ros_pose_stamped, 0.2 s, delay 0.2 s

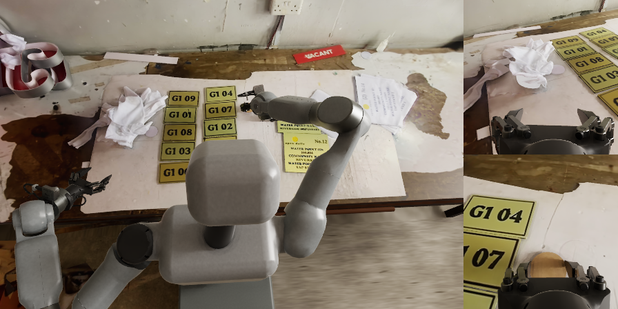R 676 -153 18, 58 14 -80, 23 -97 0, 57. L 301 451 134, 77 -30 -56, -38 -92 -3, 89. Camera -139 -24 1092, 46 -3 -89, -5 -100 1
right_pose: {position: {x: 0.6759, y: -0.1526, z: 0.0180}, orientation: {x: -0.942, y: -0.109, z: -0.315, w: 0.038}}
right_gripper: {position: 0.0573}
left_pose: {position: {x: 0.3008, y: 0.4514, z: 0.1342}, orientation: {x: 0.866, y: -0.178, z: 0.460, w: 0.076}}
left_gripper: {position: 0.0894}

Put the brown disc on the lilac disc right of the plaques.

right_pose: {position: {x: 0.6761, y: -0.1522, z: 0.0143}, orientation: {x: -0.942, y: -0.109, z: -0.314, w: 0.037}}
right_gripper: {position: 0.0702}
